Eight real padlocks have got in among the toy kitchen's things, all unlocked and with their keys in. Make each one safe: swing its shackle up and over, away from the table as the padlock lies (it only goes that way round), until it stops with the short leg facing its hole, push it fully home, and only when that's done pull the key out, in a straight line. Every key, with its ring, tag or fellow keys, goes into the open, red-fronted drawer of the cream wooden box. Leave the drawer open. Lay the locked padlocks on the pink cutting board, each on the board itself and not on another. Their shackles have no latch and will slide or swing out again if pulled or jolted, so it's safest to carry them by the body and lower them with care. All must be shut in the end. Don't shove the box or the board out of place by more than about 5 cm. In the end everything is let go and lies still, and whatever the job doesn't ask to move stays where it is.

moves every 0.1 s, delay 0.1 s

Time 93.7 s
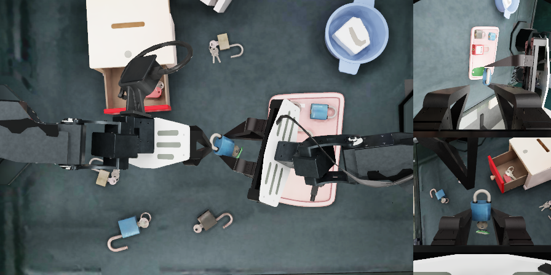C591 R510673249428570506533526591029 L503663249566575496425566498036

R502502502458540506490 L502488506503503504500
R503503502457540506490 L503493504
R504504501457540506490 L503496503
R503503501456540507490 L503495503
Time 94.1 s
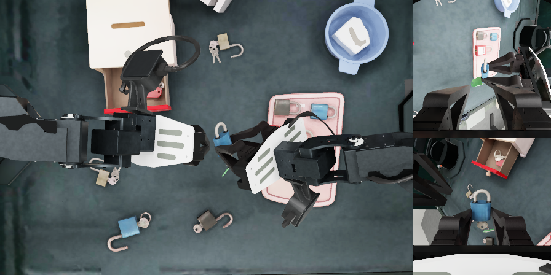C591 R510672249427568506565567535029 L502661249561579496421561504036

R504503500456539507490 L503495504
R503503500456538506490 L503496504
R503503499455538506490 L502497502
R503502499454538507490 L501498501
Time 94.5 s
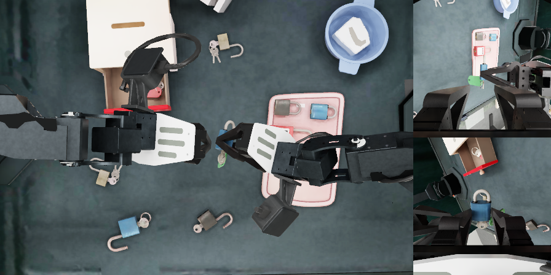C591 R511673249425566505558570459029 L503660250562579497421562504036

R503503498454538507490
R503502499454537507490
R503503498457533506490
R503502498460531505490
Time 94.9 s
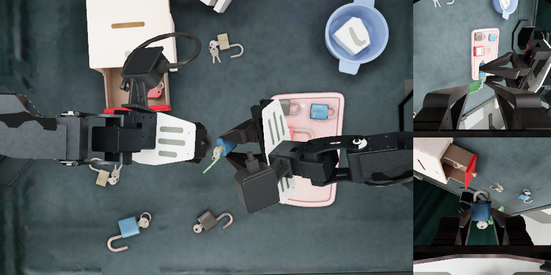C591 R511673248422563504514523404029 L503659250562578497422562504036

R503502499474520503490
R503502499488510502490
R503502499496503501490
R503502499
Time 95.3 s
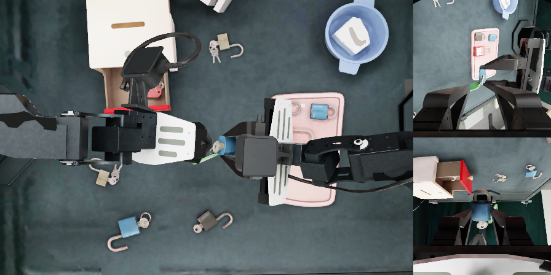C591 R511673248421562504495499400029 L503659250562578497422562504036

R503503500
R503503500
R503503500
R502502500
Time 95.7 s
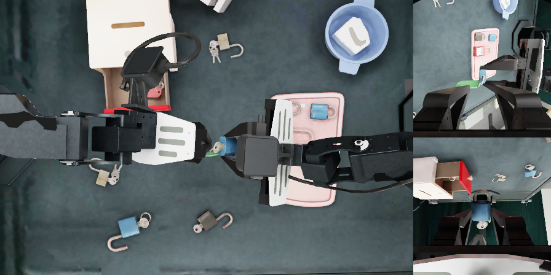C591 R511673248421562503495499400029 L503659250562578497422562504036

hold
hold
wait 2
L505507499500500500494
L510513499500500500494
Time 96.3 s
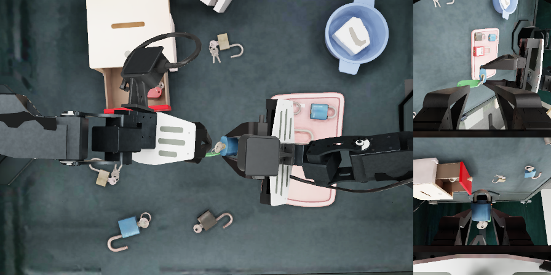C591 R511674248421562503495499400029 L503660250562578497422562504035

L513518498500500500489
L514519499500500500489
L512518499500500500489
L510516498500500500489
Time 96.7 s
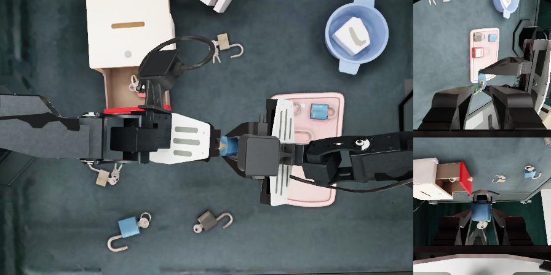C591 R511674248421562503495499400029 L508665250562578497422562504021

L505511498500500501490
L501506498500500501492
L500502499500500500494
L499501499500500500495
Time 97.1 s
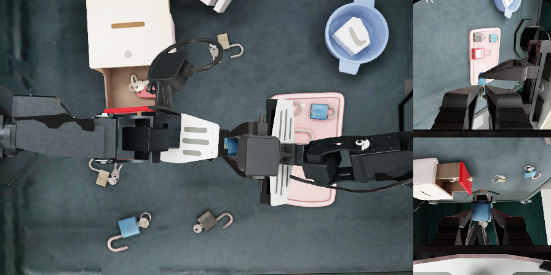C591 R511674248421562503495499400029 L510668250562578497422562504005

hold
L499502499
L498500500
L497498499
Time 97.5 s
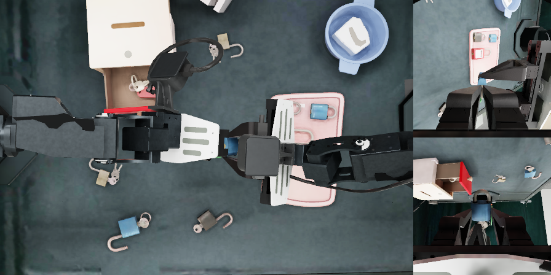C591 R511674248421562503495499400029 L510668250562578497422562503001

L494495500
L491491500
L486485501
L483480501
